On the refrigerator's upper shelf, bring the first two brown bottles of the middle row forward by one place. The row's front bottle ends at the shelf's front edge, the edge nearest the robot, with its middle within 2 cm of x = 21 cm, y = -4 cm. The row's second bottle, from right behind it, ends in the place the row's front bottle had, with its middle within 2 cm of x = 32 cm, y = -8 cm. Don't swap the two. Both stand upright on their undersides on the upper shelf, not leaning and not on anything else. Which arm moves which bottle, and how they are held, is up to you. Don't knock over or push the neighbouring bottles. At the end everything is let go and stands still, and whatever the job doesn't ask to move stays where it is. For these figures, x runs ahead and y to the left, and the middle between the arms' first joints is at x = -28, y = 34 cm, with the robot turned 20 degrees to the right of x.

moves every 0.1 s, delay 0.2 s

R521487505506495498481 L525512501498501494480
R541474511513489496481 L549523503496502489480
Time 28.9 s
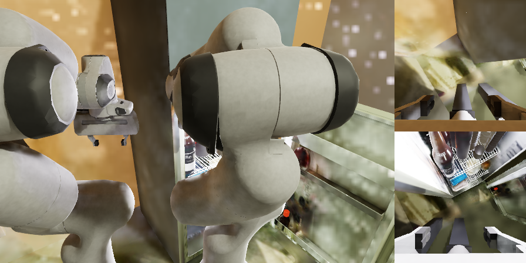C528 R509607443500600503600500509078e520525325 L426610435499600498600501505079e434524321

R561463515519484496493 L572535503494502485494
R572458514523482498511 L583543502493502485510
R573462513526481503500 L585548500492500488500
R569468514528479507500 L585548499492498490500
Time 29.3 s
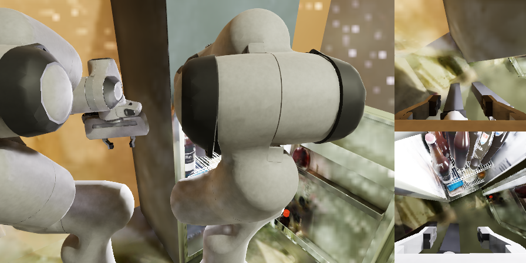C528 R521599449501598518598495521060e522527322 L442615435512599496599488503059e432522325

R562482517530478513500 L584547497493495494500
R554494520531478517500 L583546495494492497500
R541509527531479523500 L583545493495489501500
R531519533531479526500 L583545492497487504500
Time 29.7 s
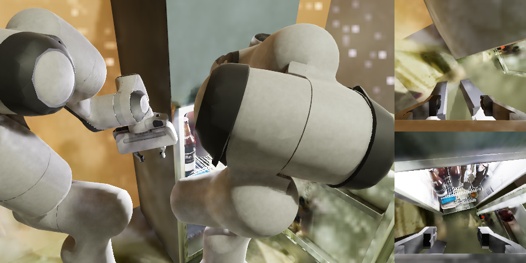C528 R545590455486588545592495538059e531532317 L466627434520598492598480506059e432519337

R524528542529482527500 L583544494498483507500
R522532549528484527500 L584543497499480509500
R519535556526488525500 L578541505502479511500
R510523543518492519500 L559533509502484509500
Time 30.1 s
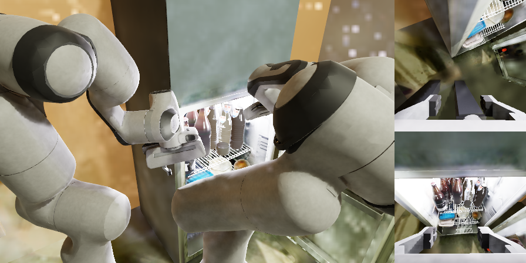C528 R557598465458565563584502554059e555540321 L490638431515599495597486521059e438518350

R509524545518494519500 L553530514503484509500
R505510529513496514500 L539525514503487507500
R510519537515498514500 L534522521508488510500
R507513527512499511500 L529518522511492509500
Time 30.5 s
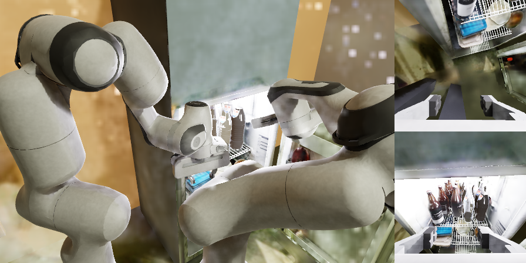C528 R561608478445547569580506560059e578553332 L506646432504600502593496535059e445519365

R509524539514500513500 L532518527516492512500
R504518530511500511500 L529516524515494510500
R502511523509499509500 L526514531521497513500
R499503514507499506500 L518511527517499510500
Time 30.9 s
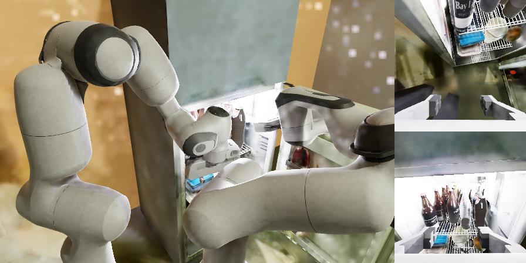C528 R564615486441536573579507561059e587565337 L514649439492598518591499542059e449522375

R499498507505500504500 L517508537524500514500
R500497504503500502500 L514502545531503516500
R499498503 L514497554539505518500
R499498503 L517492558542507517500
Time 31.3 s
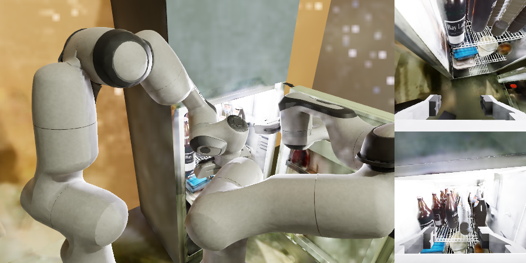C528 R564616488440530574579508561059e591571340 L518650448481589542592501540059e455526381

R499498503 L517489560544509516500
R499498503 L516484562544509515500
R499499503 L515481563544509514500
R499499502 L514477563544509512500
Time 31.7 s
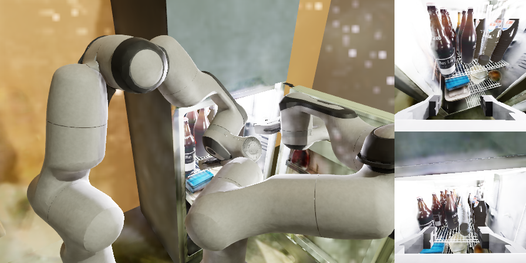C528 R564616489439529574579508561059e591572340 L521644465473557578595501532059e462530385

L515474562544510510500
L512484544531507506500
L509495525518504503500
L507502511508502501500
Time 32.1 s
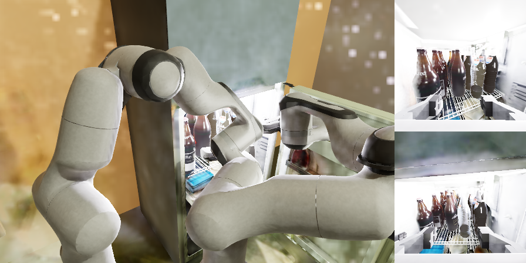C528 R564615489439528574578508562059e592573341 L524635484478514596597501522059e469536390

L506501505504501500500
L504500503503501499500
L503501502503501499500
L502502502
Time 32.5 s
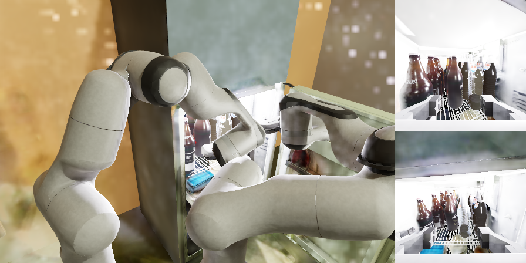C528 R564615489439528574578508561059e592573341 L525635485478511597598501522059e472538391

L501503501
L501504501
L501503501
hold
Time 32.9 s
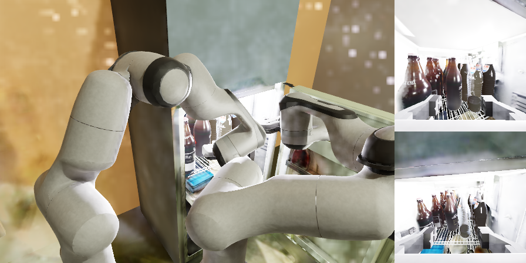C528 R564615489439528574578508561059e592573341 L525635485479509597598499521059e472539391

hold
hold
hold
hold
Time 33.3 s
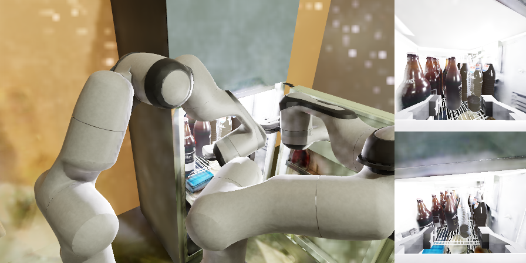C528 R564615489439528574578508561059e592573341 L525636486479509597598499521059e473540391

hold
L498501500500500501500e500500499
L496504504500501503500e504502499
L493510509500502507500e509505498
L489516514500504511500e515509497
L487520519500505515500e520513496
L485519524500506518500e524515494
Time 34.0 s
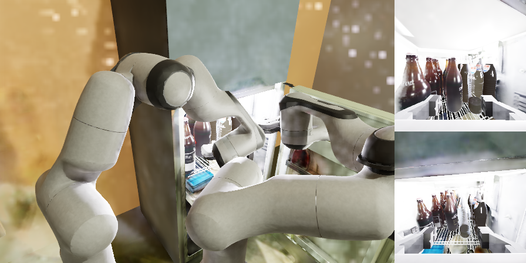C528 R564615489439528574578508561059e592573341 L523637488480506598598503520059e475541391

L485513528501507521500e528517490
L486504532502507522500e529517487
L488493533504507523500e530517483
L491483532505507524500e529516480
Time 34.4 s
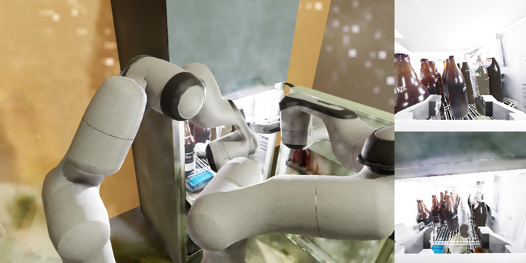C528 R564615489439528574578508561059e592573341 L517640496486501599597520514059e481544388

L495476529506507523500e527515478
L498471525506506521500e524514478
L500470520506505519500e521512479
L501475515505503515500e517510483
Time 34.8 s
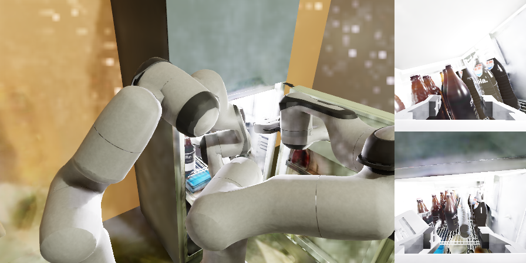C528 R564615489439528574578508561059e592573341 L515632505494491599592538509059e488547382

L500484510503502512500e512508488
L499496506500501508500e508507494
L497505503498500506500
L496509502497499504500
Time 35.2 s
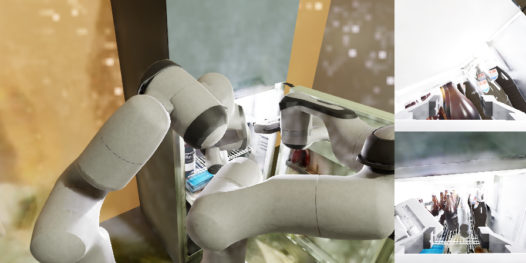C528 R564615489439528574579508561059e592573341 L516623509499483599587548509059e492549378

L496509501497499503500
L496508501497499503500
L496508501497499503500
L496507501498499502500
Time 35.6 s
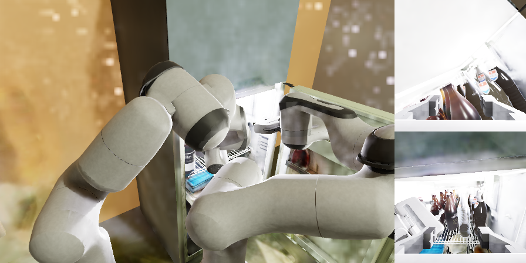C528 R564615489439529574579508561059e592573341 L516623509499483599587549509059e493550377

L497505501
L499503500
hold
hold
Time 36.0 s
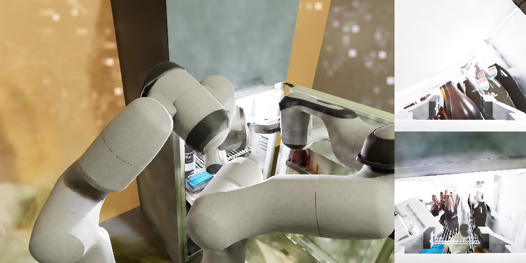C528 R564615489439529574579508561059e592573341 L515625509499485599586551508059e493550377

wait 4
L498497505501500509500
L497494510502501519500
L495492517503501526500
L494492521504502528500
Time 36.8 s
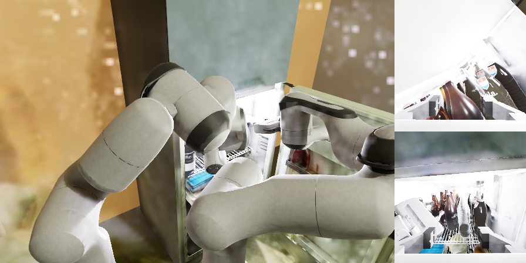C528 R564615489439529574579508561059e592573341 L515624510500485599582556509059e494551377

L491491528504500524500
L490491534503498519500
L490491539503496510500
L490491542503495503500
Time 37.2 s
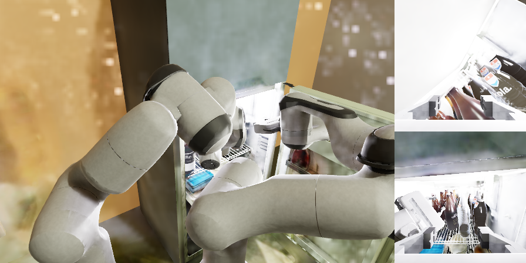C528 R564615489439529574579508561059e592573341 L512621516502481598566574512059e494553379

L491491541504495496500
L491491539505496491500
L491493533505497488500
L491495529505498485500
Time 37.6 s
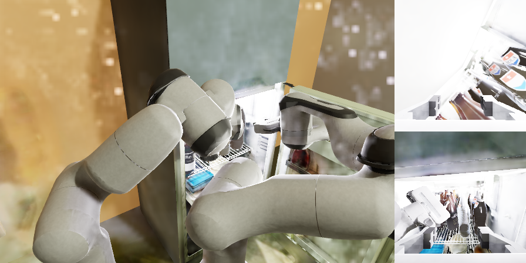C528 R564615489439529574579508561059e592573341 L509616527498477597564574518059e495557385

L490499524504499483500
L489501519503499482500
L490504515502499481500
L490505512502498481500
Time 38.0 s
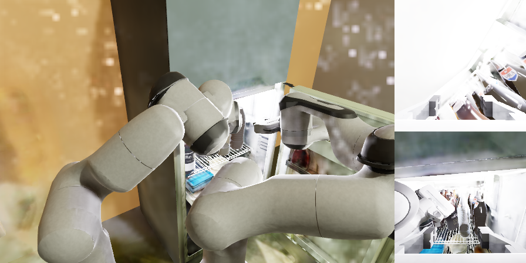C528 R564615489439529574579508561059e592573341 L507614534494475597573565522059e494560390

L492504509501498486500
L494503507501499490500
L495502505501499494500
L495502504501500495500
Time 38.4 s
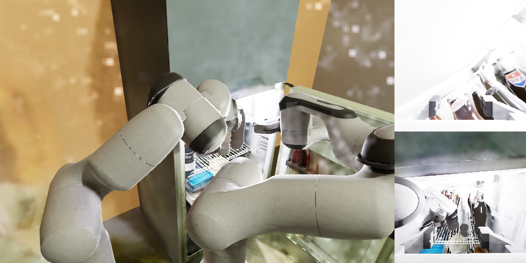C528 R564616489439529574579508561059e592573341 L506615536490475596580556523059e493561392

L495502504501499495500
L495502504501499495500
L496502504501499497500
L497501503
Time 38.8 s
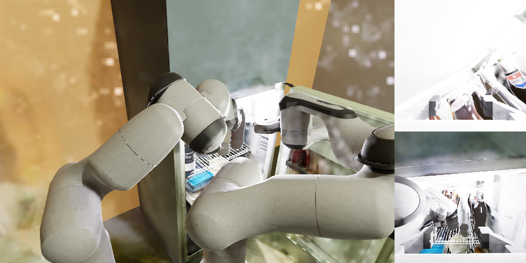C528 R564616489439529574579508561059e592573341 L505615536489476596581554523059e493561393

hold
hold
hold
L501499499
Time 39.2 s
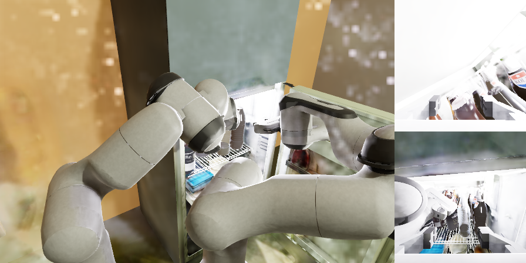C528 R564616489439529574579508561059e592573341 L504616537488475596582552524059e492561394

hold
hold
hold
L500500499500500500460
L500500499500500500460
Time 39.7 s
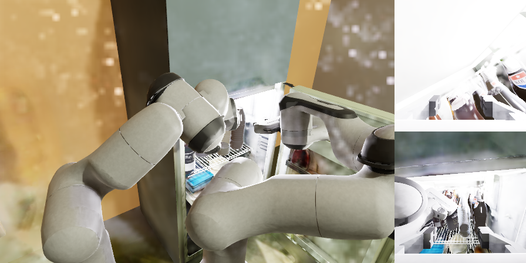C528 R564616489439529574579508561059e592573341 L504616537488475596582552524059e492561394

L500500499500500500460
L500499499500500500470
L499499499500500501470
L499499499500500501470
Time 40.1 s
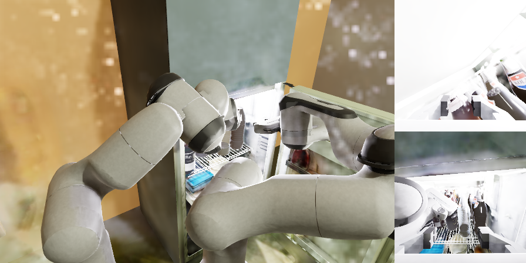C528 R564616489439529574579508561059e592573341 L505616537488475596582552524031e492561394

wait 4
L502494496501501497490
L504489492502502493490
L504489492502502494490
L504489492502501495490
L503490494501500497490
L502490495
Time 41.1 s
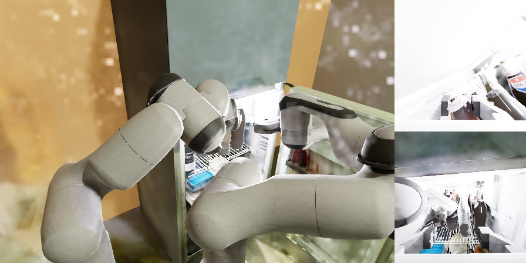C528 R564616489439529574579508561059e592573341 L505615536489474596584549523030e493561393

L501490496
L501490496
L501490496
L501491496
L500491498
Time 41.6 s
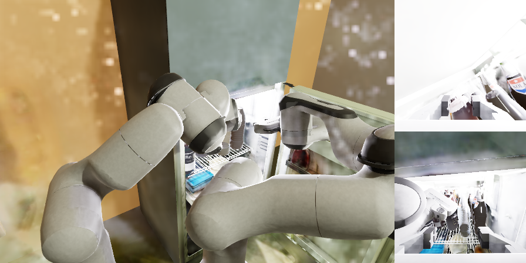C528 R564616489439529574579508561059e592573341 L506615536488474596585548523029e493561392

L499491499
L499491501
L499491502
L500492503
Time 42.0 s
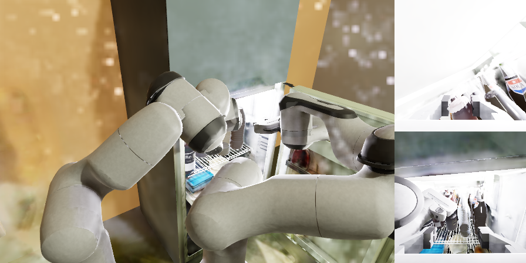C528 R564616489439529574579508561059e592573341 L506615534488475596585547523029e493560392

L501493503
L501494503
L501494503
L501495503
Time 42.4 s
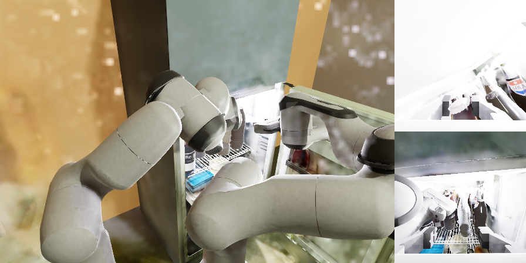C528 R564616489439529574579508561059e592573341 L506614534488475596586546523027e492559391

L501495503
L501496503
L501497503
L501498503
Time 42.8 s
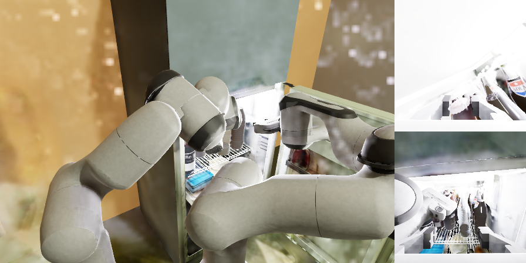C528 R564615489439529574579508561059e592573341 L506613534487475596586546523027e492559391

L502499503
L502500502
L502501501
L502502501
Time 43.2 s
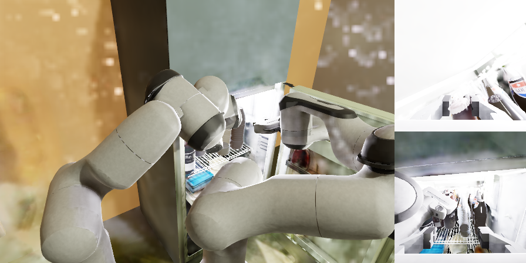C528 R564615489439529574579508561059e592573341 L506612535487474596585546524027e492559392

L501503500
L501502500
L501502501
hold
hold
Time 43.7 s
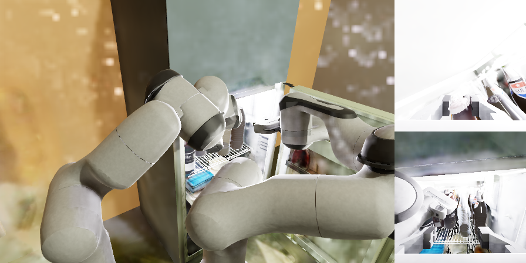C528 R564615489439529574579508561059e592573341 L506613535488474596585547524027e492559391

L507499494501502501490
L515498486501504500490
L520495474501506500490
L524492462500507500490
L522491448500508499490
L517490437499508498490
L513491428498507497490
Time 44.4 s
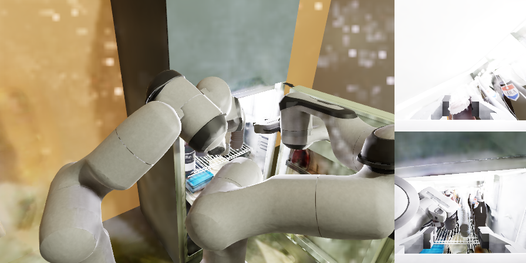C528 R564615489439529574579508561059e592573341 L514612530494472596585548520027e493557387

L510493424498505497490
L507494419497503497490
L504494416498501498490
L498492411498498498490
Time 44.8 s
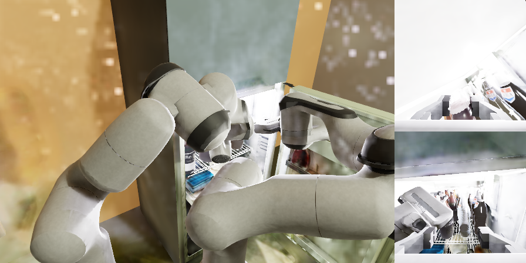C528 R564615489439529574579508561059e592573341 L521610511500472596587548514027e492549376

L493490407498495498490
L491478408497493499490
L491468410497492499490
L491448426496486499490
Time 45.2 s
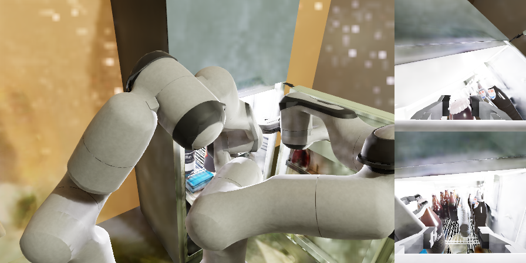C528 R564615489439529574579508561059e592573341 L525608488499470595587547515027e486539364

L490434442496482498490
L490423463495478498490
L491417479495477498490
L493415488495482498490
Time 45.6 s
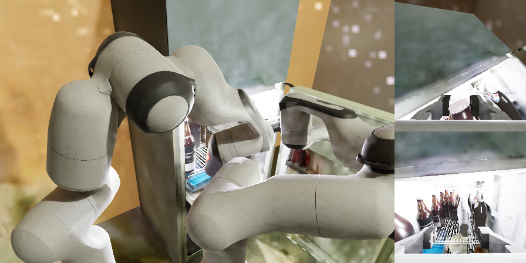C528 R564615489439529574579508561059e592573341 L525588469482469594583546531026e468527358

L499414491496488498490
L503413492497494499490
L507414491497498499490
L509413490
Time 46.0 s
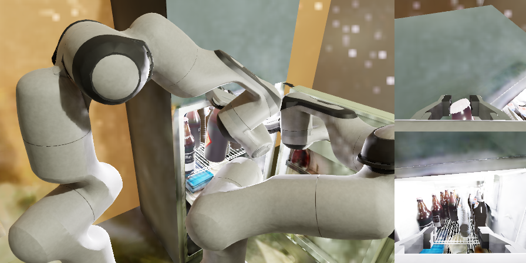C528 R564615489439529574579508561059e592573341 L522566468468471590578546542026e453521362

L511411490498504500490
L512409489499507501490
L513408488499509501490
L512410486500510501490
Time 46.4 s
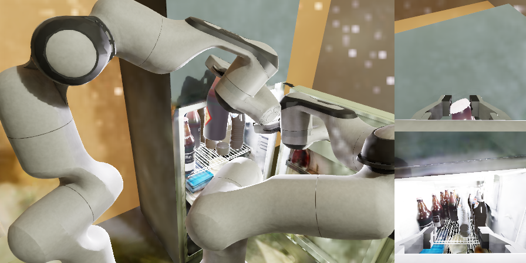C528 R564615489439528574579508561059e592573341 L521539469465474590578546543026e436519369

L512414485501511501490
L514438486502510502490
L518461486502509502490
L523481486502509503490
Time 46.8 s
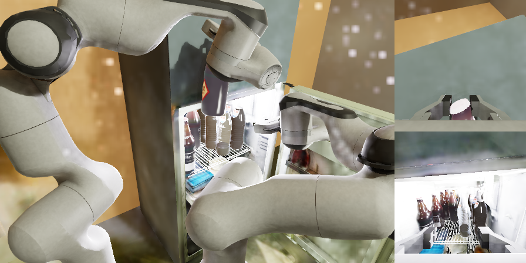C528 R564615489439528574579508561059e592573341 L518519468467476591580545541026e427520373

L527490486503508504490
L529492485503508504490
L528491485504508504490
L525491486504506504490
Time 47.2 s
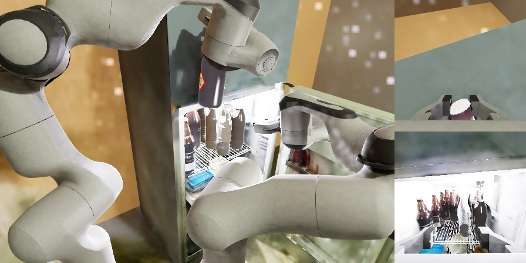C528 R564615489439528574579508561059e592573341 L517516468469477592581545539026e424520373

L517493490503504503490
L510496496502501502490
L503498501
L498497504
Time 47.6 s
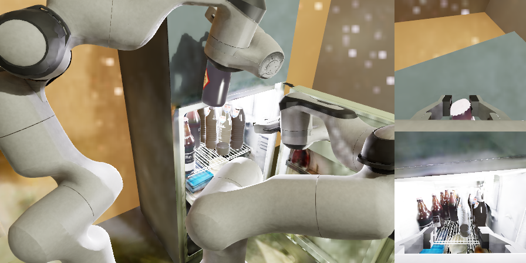C528 R564615489439528574579508561059e592573341 L524515464475474593581547535026e425520373

L496497505
L497497504
L498498503
hold
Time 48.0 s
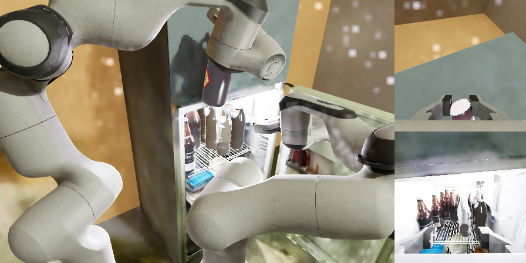C528 R564615489439528574579508561059e592573341 L523514465474473593581547536026e426520372

hold
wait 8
R500501501501500499500e501502501
R500504504501500497500e503504504
R499507510503500494500e505508510
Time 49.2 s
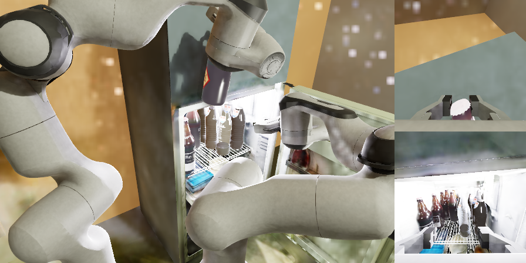C528 R564615489439528574579508561059e592573341 L524514465474473593581547536026e426520372

R497512517505499490500e508513517
R495517525506500486500e511518527
R491521534508500483500e514523536
R487523541511500482500e515527544
